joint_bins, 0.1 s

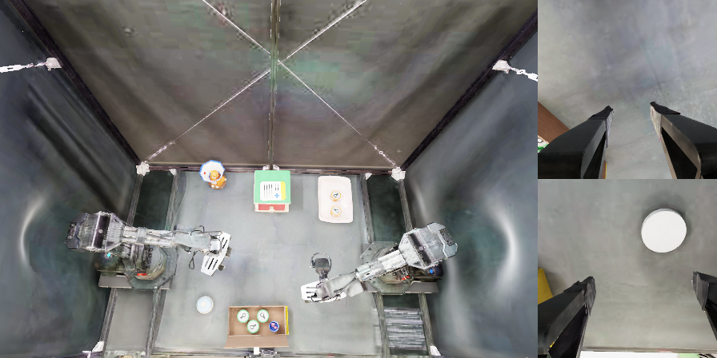R joints 22 -1 35 -1 55 108, -116 -180 73, -1 2 -100, 5 -100 -2, 73. L joints 3 -10 40 -3 52 -155, -1 165 110, -6 -16 -99, 93 -37 1, 29. Camera -212 17 1258, 43 -1 -90, 1 -100 1

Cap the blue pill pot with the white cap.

128 131 132 128 122 128 254 128 128 128 128 128 128 105
